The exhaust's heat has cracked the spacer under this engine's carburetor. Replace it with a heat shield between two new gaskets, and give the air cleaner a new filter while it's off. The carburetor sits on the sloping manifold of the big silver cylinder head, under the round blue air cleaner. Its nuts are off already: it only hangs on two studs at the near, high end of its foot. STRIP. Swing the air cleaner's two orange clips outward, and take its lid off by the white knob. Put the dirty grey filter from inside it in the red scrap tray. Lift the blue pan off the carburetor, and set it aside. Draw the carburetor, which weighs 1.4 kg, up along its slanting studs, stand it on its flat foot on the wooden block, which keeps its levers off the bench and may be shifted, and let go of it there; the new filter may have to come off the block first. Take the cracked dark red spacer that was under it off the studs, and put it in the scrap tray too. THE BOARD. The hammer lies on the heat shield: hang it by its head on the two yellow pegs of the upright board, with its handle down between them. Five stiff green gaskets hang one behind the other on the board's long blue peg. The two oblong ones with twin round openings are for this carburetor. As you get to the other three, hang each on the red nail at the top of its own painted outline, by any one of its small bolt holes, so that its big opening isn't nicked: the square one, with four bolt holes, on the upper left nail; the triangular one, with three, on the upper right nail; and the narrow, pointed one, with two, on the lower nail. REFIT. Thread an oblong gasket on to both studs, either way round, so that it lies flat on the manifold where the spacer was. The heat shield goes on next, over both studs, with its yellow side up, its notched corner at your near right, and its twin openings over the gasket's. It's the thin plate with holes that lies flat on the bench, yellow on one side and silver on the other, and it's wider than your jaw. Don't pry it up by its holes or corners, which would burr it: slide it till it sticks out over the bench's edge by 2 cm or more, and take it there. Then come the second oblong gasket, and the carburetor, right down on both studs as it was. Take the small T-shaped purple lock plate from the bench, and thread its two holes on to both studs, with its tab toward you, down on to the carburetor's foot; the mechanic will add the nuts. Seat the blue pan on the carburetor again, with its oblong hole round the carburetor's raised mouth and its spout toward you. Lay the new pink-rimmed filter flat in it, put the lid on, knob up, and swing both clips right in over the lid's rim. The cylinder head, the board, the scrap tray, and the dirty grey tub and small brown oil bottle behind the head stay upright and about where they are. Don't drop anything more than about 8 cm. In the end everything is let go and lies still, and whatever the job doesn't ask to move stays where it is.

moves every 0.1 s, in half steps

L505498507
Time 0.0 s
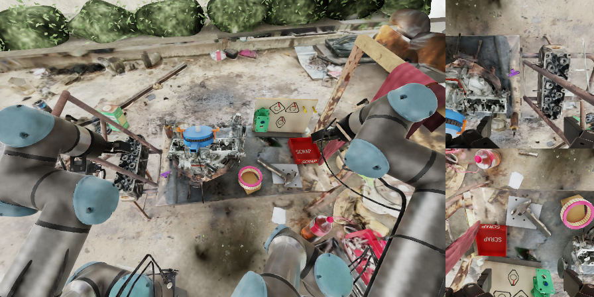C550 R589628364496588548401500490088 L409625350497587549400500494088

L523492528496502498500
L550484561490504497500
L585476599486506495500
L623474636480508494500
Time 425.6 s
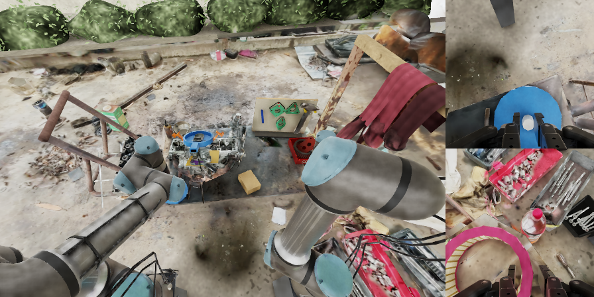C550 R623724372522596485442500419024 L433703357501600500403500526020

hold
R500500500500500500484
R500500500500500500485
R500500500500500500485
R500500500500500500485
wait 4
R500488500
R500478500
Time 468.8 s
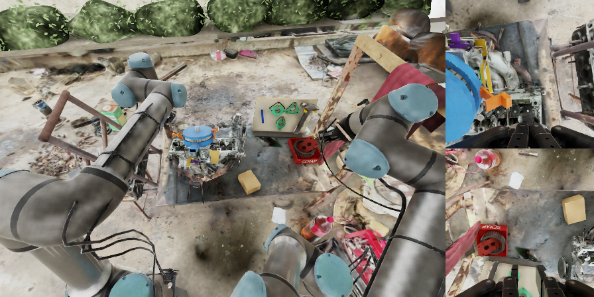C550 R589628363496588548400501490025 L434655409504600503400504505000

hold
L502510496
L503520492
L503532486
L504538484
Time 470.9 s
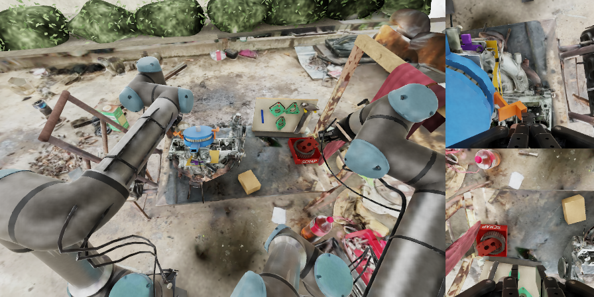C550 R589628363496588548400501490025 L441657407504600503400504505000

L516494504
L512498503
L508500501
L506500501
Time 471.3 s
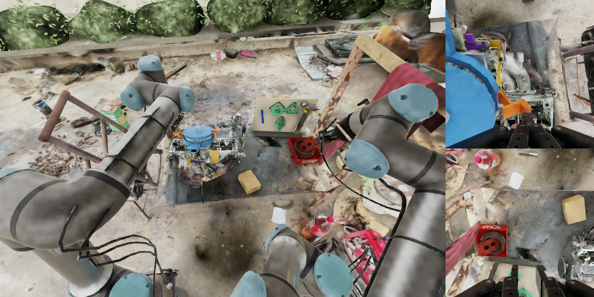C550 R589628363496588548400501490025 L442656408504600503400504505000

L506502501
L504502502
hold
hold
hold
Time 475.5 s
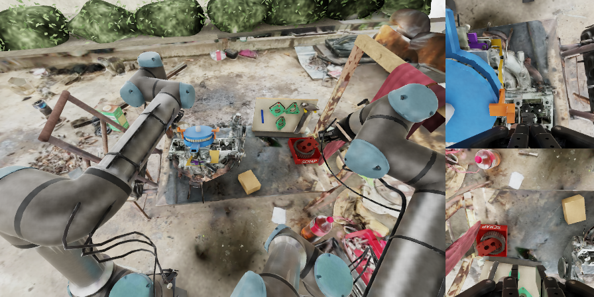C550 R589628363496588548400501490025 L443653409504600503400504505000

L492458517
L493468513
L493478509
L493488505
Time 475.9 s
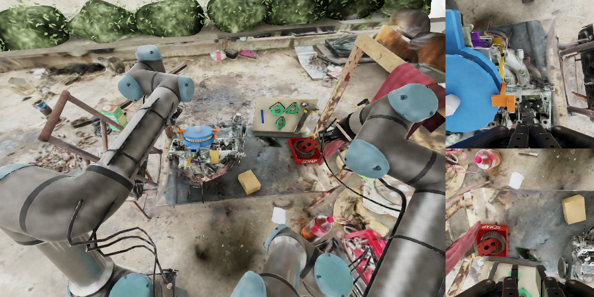C550 R589628363496588548400501490025 L442649411504600503400504505000

L496494504
L496498502
hold
hold
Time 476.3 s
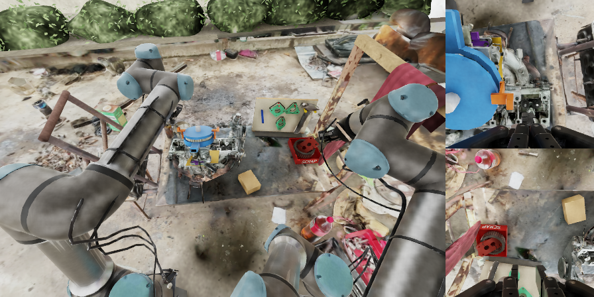C550 R589628363496588548400501490025 L442648411504600503400504505000

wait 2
L497494492502500500500
L483474470508498501500
L464442436516498502500
L442410398526496502500
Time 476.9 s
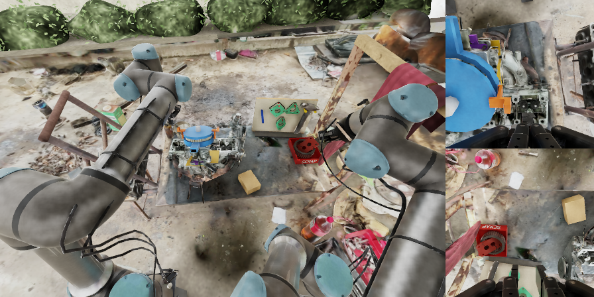C550 R589628363496588548400501490025 L440646408504600506400504505000

L420388356534494503500
L401380320542490504500
L387384292546488504500
L410416333538490504500
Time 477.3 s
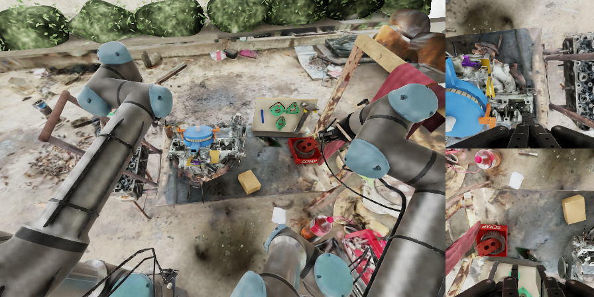C550 R589628363496588548400501490025 L429632389502598521400502502000

L409432322540490504500
L409452320540490504500
L405466314542488502500
L409480320540488502500
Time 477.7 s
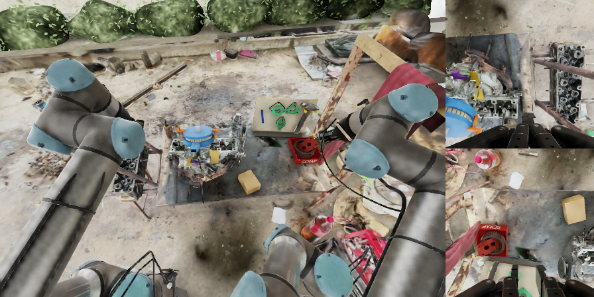C550 R589628363496588548400501490025 L419625370500594535400500498000

L421494344536490501500
L439502382528492501500
L461504424518494502500
L476502456510496501500
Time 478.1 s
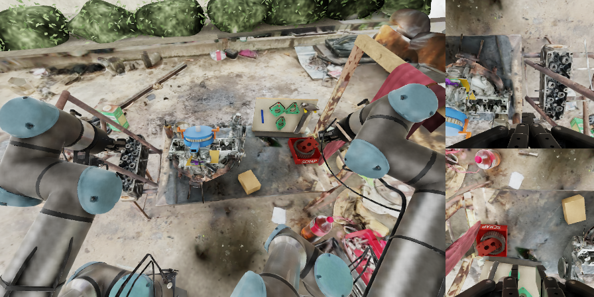C550 R589628363496588548400501490025 L410624353498588548400500494000

L488500477
L495500489
L497500494
L498500498
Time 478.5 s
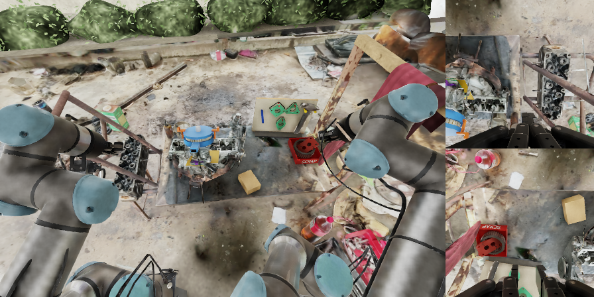C550 R589628363496588548400501490025 L409625350497587549400500493000

hold
R500500500500500500540 L500498500500500500540
R500500500500500500540 L500498500500500500540
R500500500500500500540 L500498500500500500540
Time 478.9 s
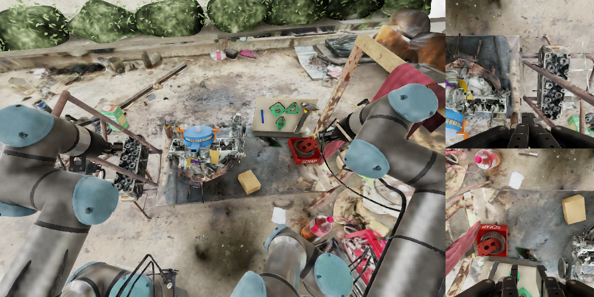C550 R589628363496588548400501490034 L409625350497587549400500493006

R500500500500500500540 L500498500500500500540
R500500500500500500540 L500498500500500500540
R500500500500500500531 L500500500500500500540
R500500500500500500523 L500500500500500500540
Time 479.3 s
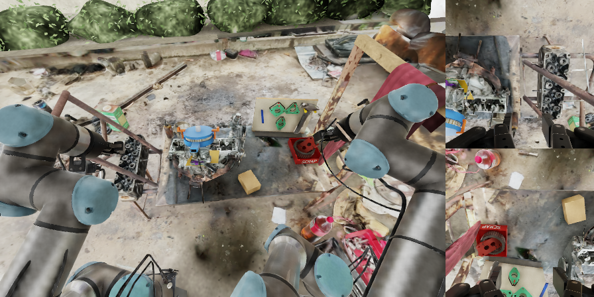C550 R589628363496588548400501490074 L409624350497587549400500493044

R500500500500500500522 L500500500500500500540
R500500500500500500507 L500500500500500500540
L500500500500500500527
L500500500500500500513
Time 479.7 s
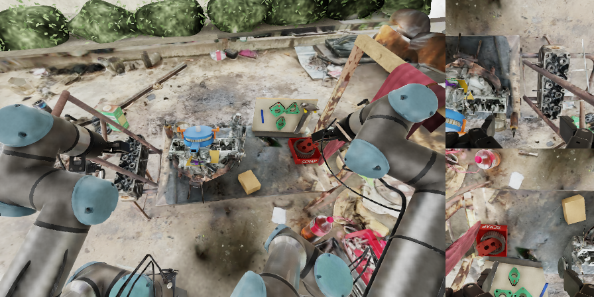C550 R589628363496588548400501490088 L409624350497587549400500493083

L500500500500500500508
hold
L500500500
hold
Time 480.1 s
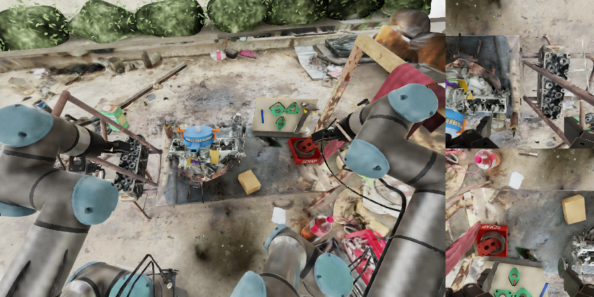C550 R589628363496588548400501490088 L409624350497587549400500493088

hold
hold
hold
hold
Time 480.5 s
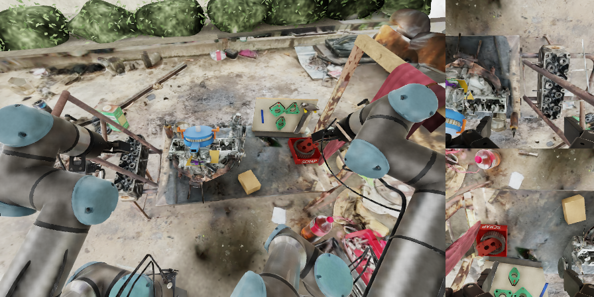C550 R589628363496588548400501490088 L409624350497587549400500493088

hold
hold
hold
hold
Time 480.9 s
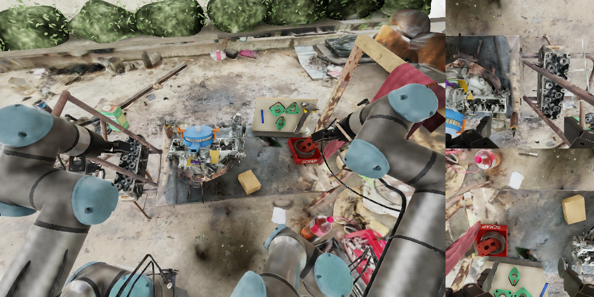C550 R589628363496588548400501490088 L409624350497587549400500493088

hold
hold
hold
hold
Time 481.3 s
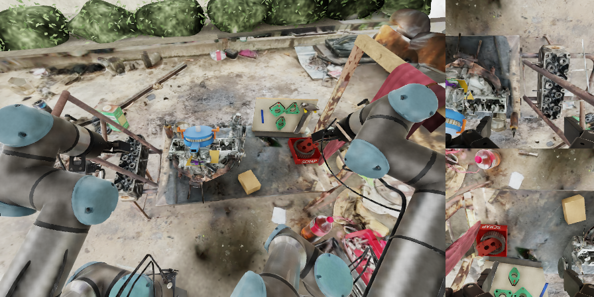C550 R589628363496588548400501490088 L409624350497587549400500493088

done
